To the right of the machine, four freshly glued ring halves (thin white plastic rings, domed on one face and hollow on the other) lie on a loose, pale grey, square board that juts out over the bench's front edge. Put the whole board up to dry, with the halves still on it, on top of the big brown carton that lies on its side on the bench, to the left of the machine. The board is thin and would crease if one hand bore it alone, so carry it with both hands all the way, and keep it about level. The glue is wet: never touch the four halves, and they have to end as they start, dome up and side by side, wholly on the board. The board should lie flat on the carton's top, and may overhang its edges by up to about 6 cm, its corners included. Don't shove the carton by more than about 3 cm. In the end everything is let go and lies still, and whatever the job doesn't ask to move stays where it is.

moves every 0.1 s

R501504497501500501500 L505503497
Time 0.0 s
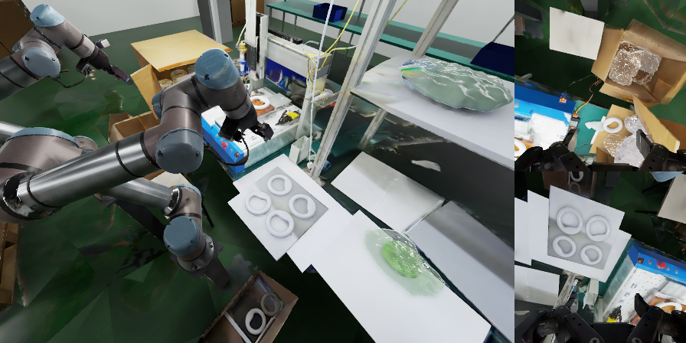C552 R503615378525588539415501552087 L345617474522589540415497552088

R501507494501501502500 L510505495499500498500
R503517487503502504500 L523512488497499497500
R505524481505503506500 L534517482496499495500
R507536471507505509500 L551526473494498492500
R509545464510506511500 L564533465493498490500
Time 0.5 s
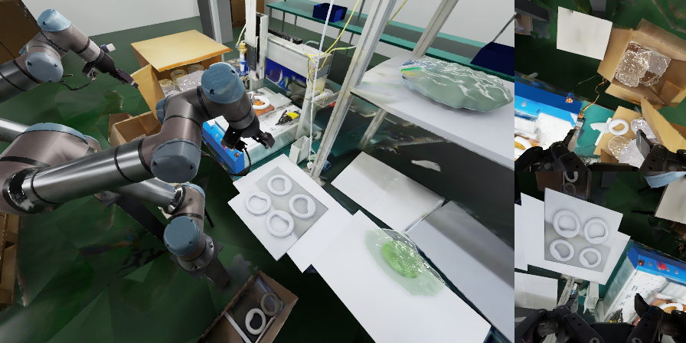C552 R504620374522588542416495554087 L353621470525589538414502552088

R510554457512508512500 L576539458492498489500
R511560453513509513500 L584543452491497488500
R512563450514509514500 L588546448490497487500
R512564449515510514500 L591548446490497487500
R512565449516510514500 L591549444489497487500
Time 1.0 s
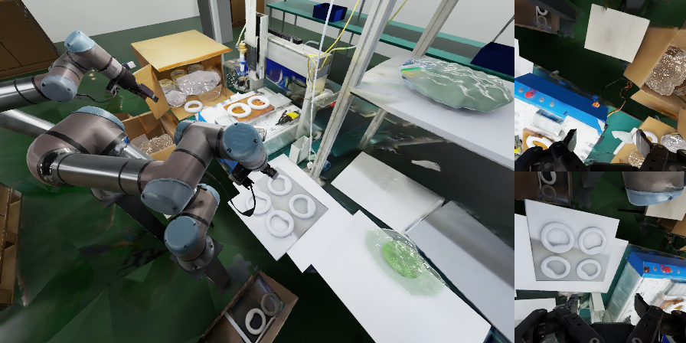C552 R508638360514585551423477559087 L378634457536588531414518548088

R512565448517510514500 L591550443490497487500
R511565447517511514500 L591550442490497487500
R509565447518511514500 L590551441490497487500
R507564446519511514500 L588552440490497487500
R505563445519511515500 L587552439490497486500
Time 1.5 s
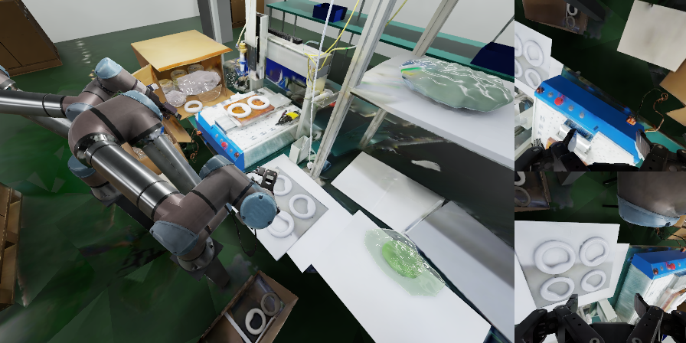C552 R511658344507577564435455561087 L406648441547585523417534543088

R502562443520511515500 L584553436489497485500
R500561442521511515500 L582553434489497485500
R498559441522512515500 L579554431488497484500
R496558440523513515500 L577555429488497483500
R494557440524514515500 L573558427489497482500
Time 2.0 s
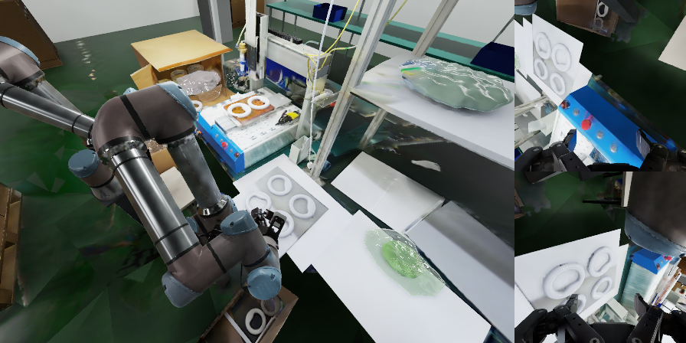C552 R512676326504562578451433556087 L432664422560578516423552536088

R493556441525514515500 L570560427489497481500
R492555443526515514500 L564566428489498478500
R492554446527516514500 L559570429489498477500
R493554450527517514500 L552574431487499473500
R494553454528518514500 L546576433486501471500
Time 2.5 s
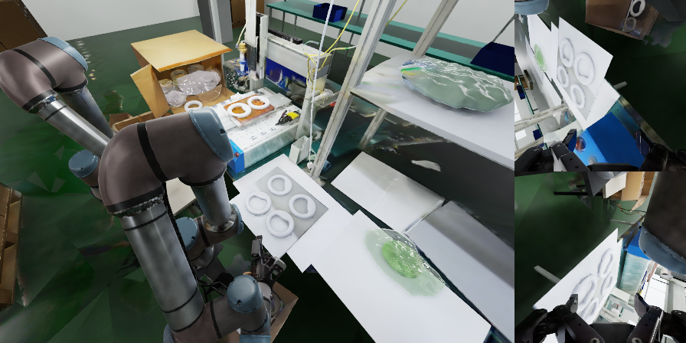C552 R511692309510541591472414542087 L453684401577564509437572527088

R497550460527517513500 L537572437483504470500
R499547466526517512500 L530567440481507469500
R502543474524516511500 L522560444479510469500
R504540480522515510500 L515555448478513469500
R507537488520514509500 L506549455479515470500
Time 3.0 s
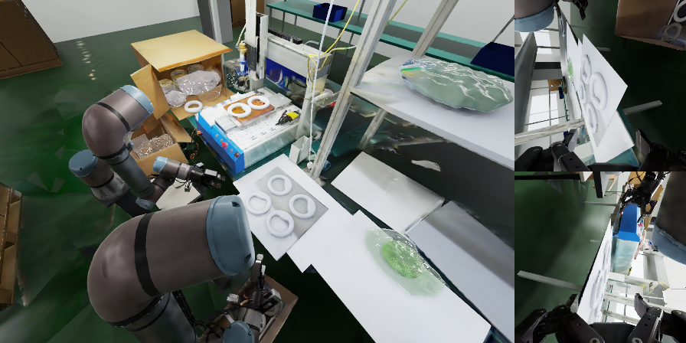C552 R511706299522518596489403521087 L463703383593537494464592515088

R508534493519513508500 L499544460481517471500
R512531504517512507460 L496540465484517473460
R515528513515511506460 L496536469486516474460
R518522527512509505460 L507529472489513479460
R520517538509507504490 L518523474492510484490
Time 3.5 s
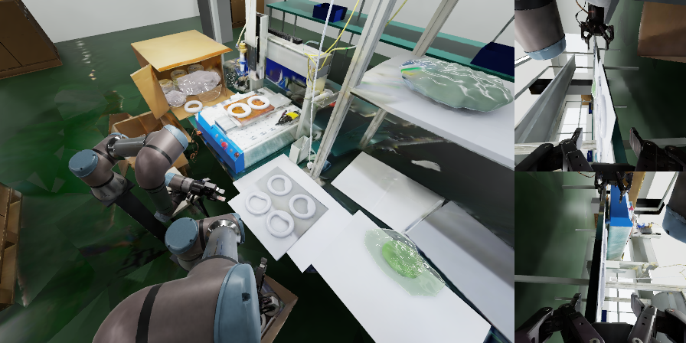C552 R514715301533504594498400505071 L464714372596508474493600503065

R519511542506504503466 L526516478495507489472
R518506543504502502481 L531510481497504494486
R514503536503501501495 L529505485499502496500
R511502529 L525503489
R507501520 L518502493
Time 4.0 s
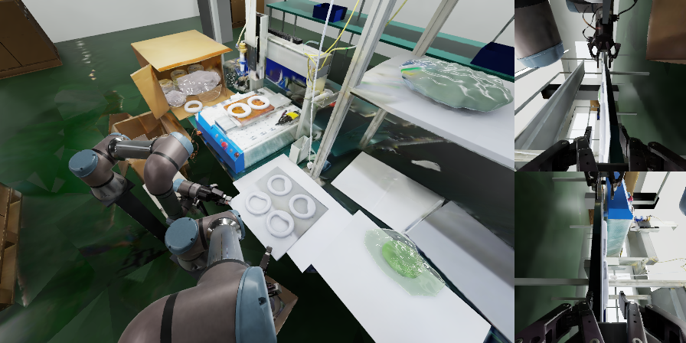C552 R519717313535501594500400501044 L472717367595500470500600500044

R504501512 L511501495
R502500507 L506501497
R501500503 L503501498
hold
hold
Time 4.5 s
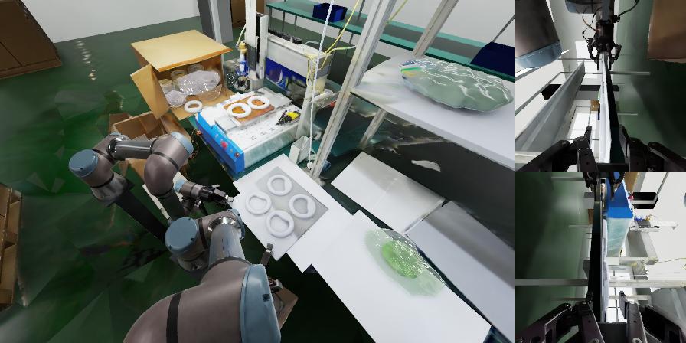C552 R520717315535500594500400500044 L474717366595499470501600500044

hold
hold
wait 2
R500501501500500500460 L500501501500500500460
R500502500500500500460 L500501501500500500460
R500502500500500500460 L500501501500500500460
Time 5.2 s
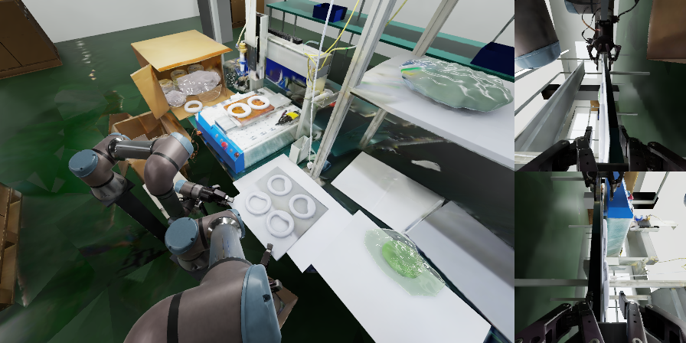C552 R520717315535500594500400500040 L474718366595500470501600500037

hold
R500497500499500500464 L499496500500500500471
R500492500499500500478 L499492501500500500485
R499482500499500500493 L498481500
R499472501500499500495 L497471500499501500500
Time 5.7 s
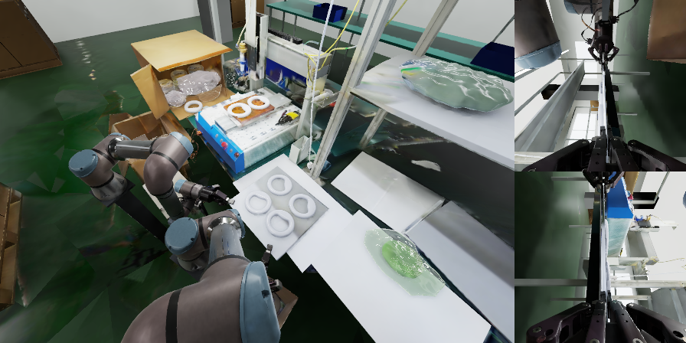C552 R520716315535500594500400500003 L474716366595500470500600500003

R496457502500497500500 L494456500499502500500
R494446504500496500500 L491445499499503500500
R490431508500494500500 L490430506500506500500
R487420512500493500497 L489419512500508500497
R484414518500493500497 L494413523500511500497
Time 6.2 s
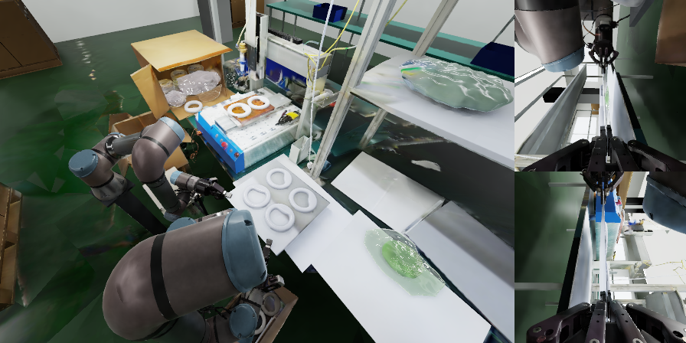C552 R518699316531500595500400500003 L472699367594500465500600500003

R481412523500494500497 L498410533500512500497
R479420525500493500497 L498418537500511500497
R478429526500492500497 L496427537500509500497
R480445522500492500497 L494443531500507500497
R483458518500492500497 L493457524500504500497
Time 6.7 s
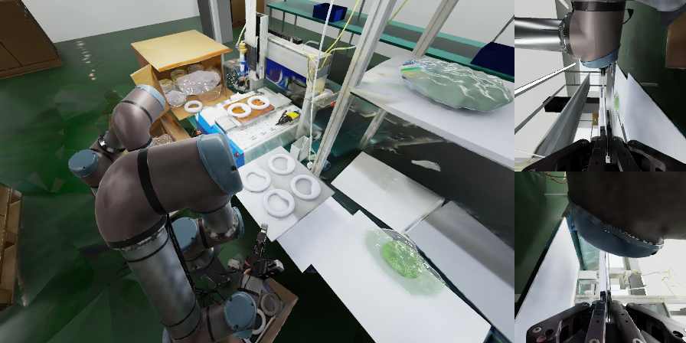C552 R512676323524500597500400500003 L471677377590500456500600500003

R488473512500494500497 L494472516
R493484507499496500497 L495482510
R496492504 L497490505
R498496502 L498494503
R499498500 L499496502
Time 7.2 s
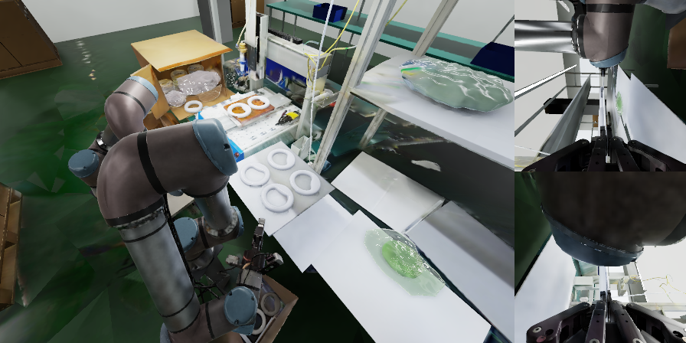C552 R510671325520500598500400500003 L470672380589500454500600500003

L499497501
L499498501
L499498501
L499498501
L499498501
L499498501
L500498501
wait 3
R497495503500498500497 L496494503
R494490505500496500497 L493489505
R486481512500491500497 L483479510
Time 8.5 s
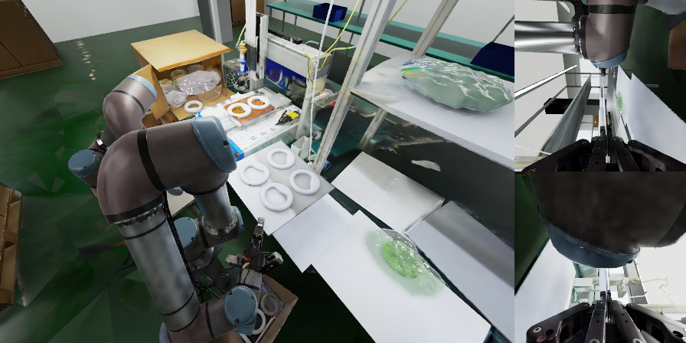C552 R509670326518501598500400501003 L469670380589500454500600500003

R479473517500486500497 L474472513
R468464525500479500497 L458463517500498500497
R460457532500473500497 L445457519500496500497
R451452543500469500497 L430452524500493500497
R445450552500465500497 L419449528500491500497
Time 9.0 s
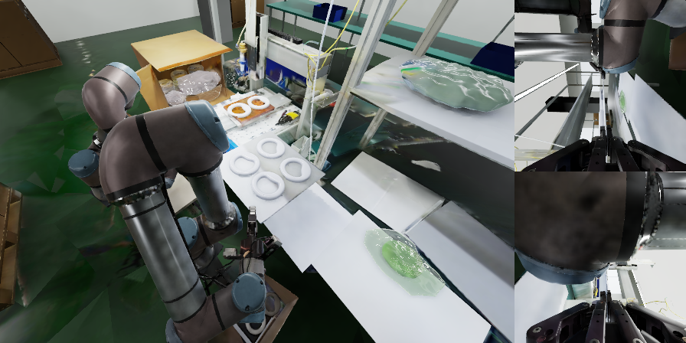C552 R499659334496501600500400501003 L456659385590500457500600500003

R442450564501466500497 L412450535500489499497
R440451574501468500497 L408451541500487499497
R441454583501472500497 L409455549500486499497
R442457590500476500497 L412457555500485500497
R444461595500481500497 L417461561500484500497
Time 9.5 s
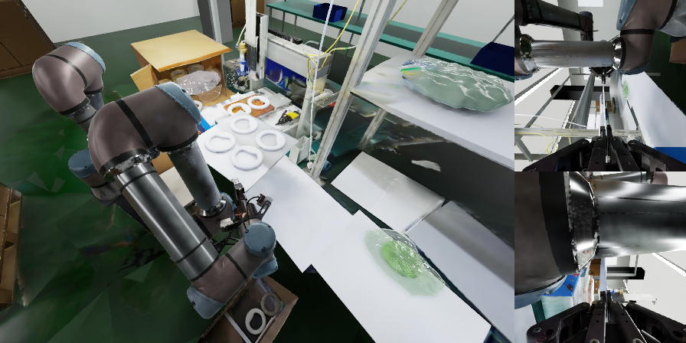C552 R481644356464500593500400500003 L430644397595500469500600500003

R446464598500485499497 L421464566500484500497
R446466599500490499497 L426467572500483500497
R446468600500493500497 L429468575500482500497
R445468599500496500497 L431469581500480500497
R443469598 L433469585500479500497
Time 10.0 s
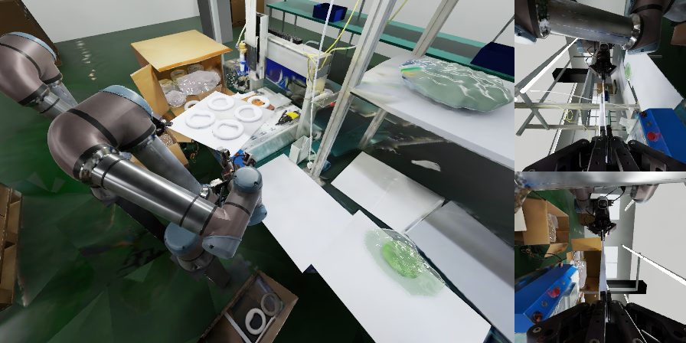C552 R465634386454500589500400500003 L407634419599500487500600500003

R441469596500501500497 L435470590500478500497
R439470594 L436470593500477500497
R437471590500505500497 L438470596500476500497
R435472588500506500497 L438471598500476500497
R433474585500506500497 L437472599500476500497
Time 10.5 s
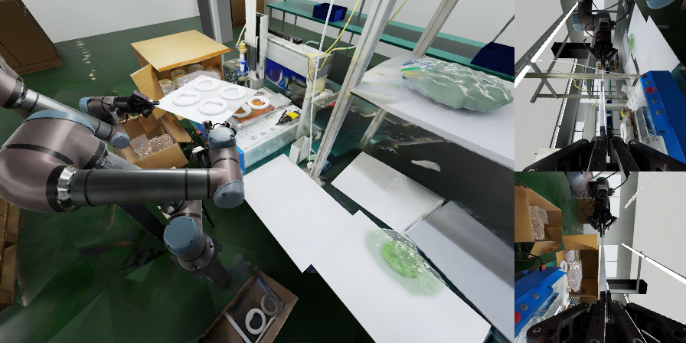C552 R446625414456500590500400500003 L388625446599500511500600500003

R431475584500506500497 L436473599500476500497
R429477583500505500497 L434475598500477500497
R428478584500505500497 L433477598500477500497
R427480585500505500497 L431479598500478500497
R426482586500505500497 L430481597500478500497
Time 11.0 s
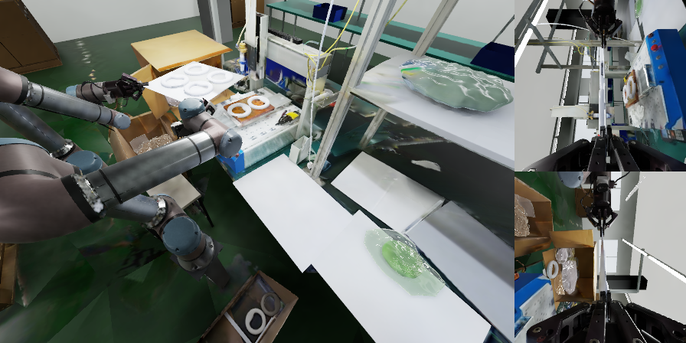C552 R425618439461500592500400500003 L368618475594500534500600500003

R426484587500504500497 L429482597500480500497
R426485587500504500497 L428484597500481500497
R426487589500504500497 L428485597500482500497
R427488590500504500497 L428486598500483500497
R427490591500504500497 L429488598500484500497
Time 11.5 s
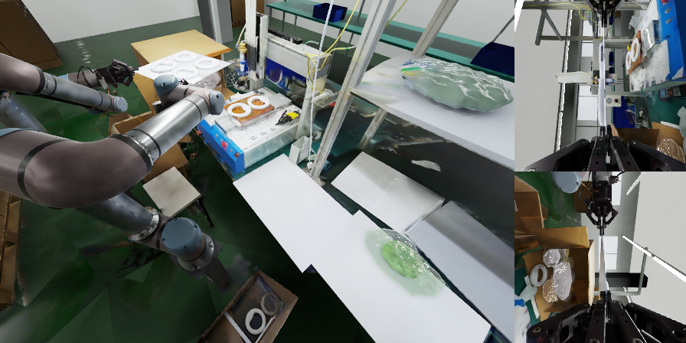C552 R403613464465500594500400500003 L347613504586500552500600500003

R428492591500504500497 L430490599500485500497
R429495592500504500497 L431492600500487500497
R429497592500504500497 L432494600500488500497
R430500592500505500497 L434497601500491500497
R430502592500505500497 L435500601500492500497
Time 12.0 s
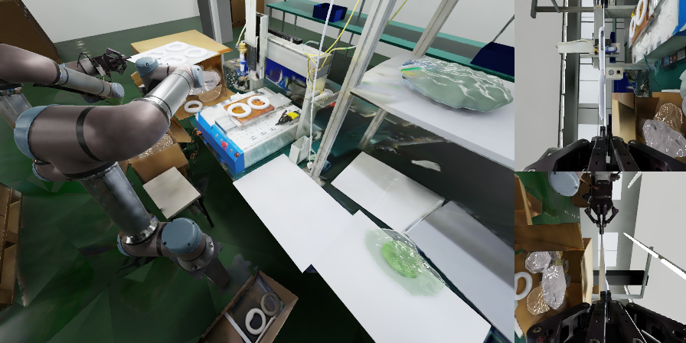C552 R382610492469500595500400500003 L326611533578500563500600500003

R431506591500505500497 L438504603500495500497
R431509589500505500497 L441507603500497500497
R433514587499506500497 L447512605500500500497
R434518585499506500497 L453516607500502500497
R440522578499506500497 L462520603500504500497
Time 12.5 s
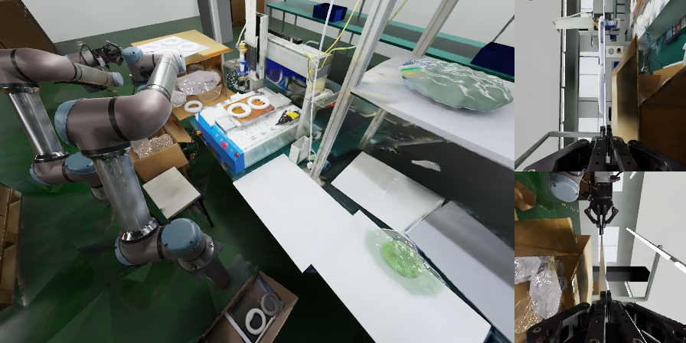C552 R362612518475500597500400500003 L308612564576499564500600501003

R445525572500506500497 L470522598499506500497
R454527560500506500497 L479525585499507500497
R462528551500506500497 L485526573499507500497
R471526538500504500497 L491524556500505500497
R479523528500503500497 L494522542500504500497
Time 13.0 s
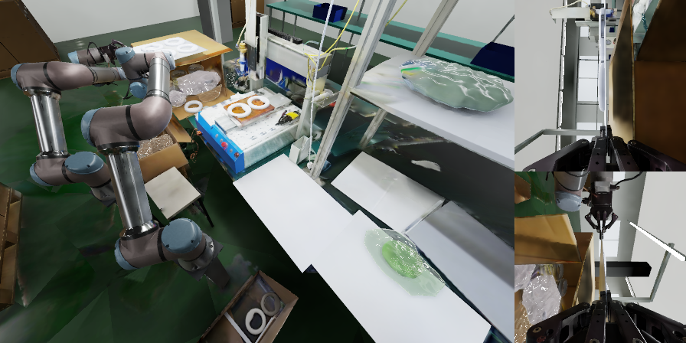C552 R348619536480500598500400500003 L302619588580500559500600500003

R486517518 L497516527
R491512510 L498511516
R495508506 L499507509
R497505503 L500504505
R498504501 L500503503
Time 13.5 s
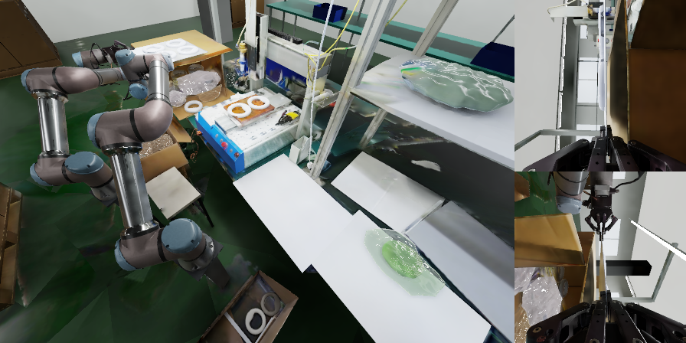C552 R346622539482500598500400500003 L301622593581500558500600501003

R498503501 L500502502
R499503500 L500502501
R499503500
R500503500
R500503500
R500503500
R500502500
R500502500
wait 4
R499504502 L500501503
R498505503499501500497 L500503505
R497510506499502500497 L501508510500501500497
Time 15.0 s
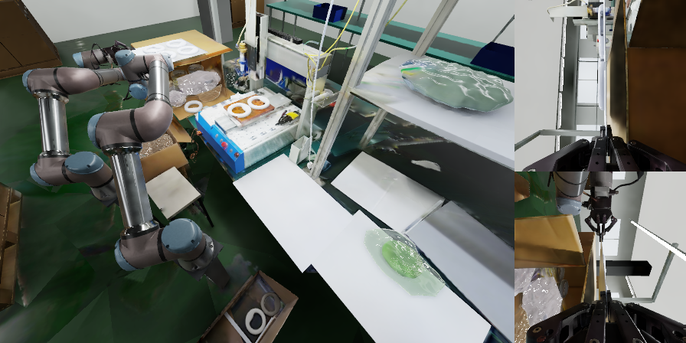C552 R345622540482500598500400500003 L301623594582500558500600501003

R495514509 L501513514500502500497
R496518508 L501517513
R497521507 L501520510
R498521505 L501520506
R499519503 L500519504
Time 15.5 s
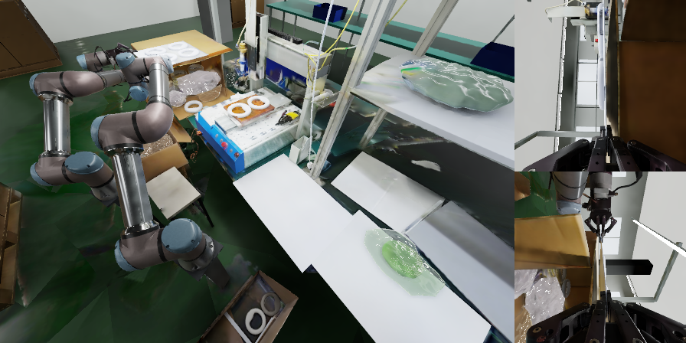C552 R344627542483501599500400501003 L301627597583500556500600501003

R500517502 L500515502
R500514501 L500511501
R500510501 L500507500
R500507500 L500505500
R500505500 L500503500
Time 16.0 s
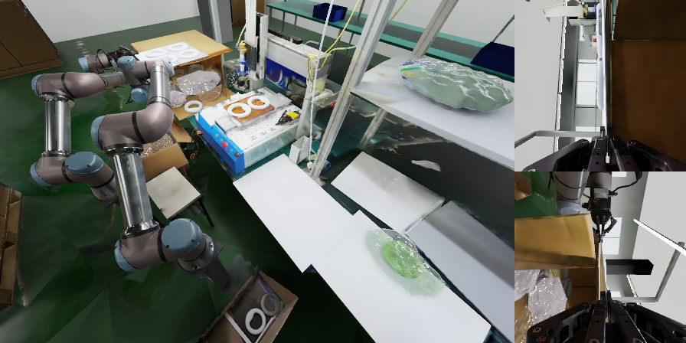C552 R344630542483501599500400501003 L301630598583500556500600501003

R500504500
R500503500
R500503500
R500503500
R500503500
R500503500
R500503500
R500503500
R500502500
R500502500
R500502500
R500502500
R500503500500501499540 L500500500499500500540
R500503500500501499540 L500501500499500500540
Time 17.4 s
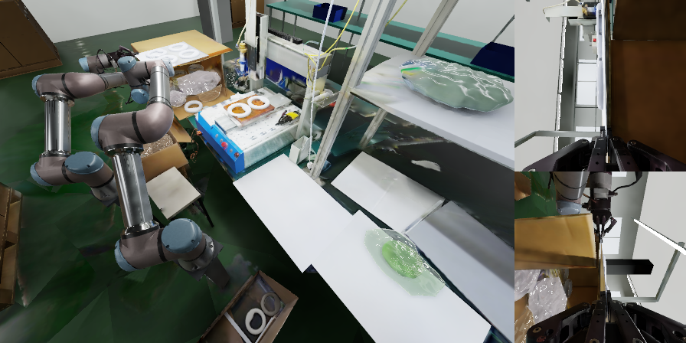C552 R344630542483501599500400501003 L301631598583500556500600501003

R500503500500501499540 L500501500499500500540
R500503500500501500540 L500501499500500500540
R500503495500500500540 L496500496500499500540
R500503490500500500540 L492500493500499500540
R503504475500500500540 L480500485500497500540
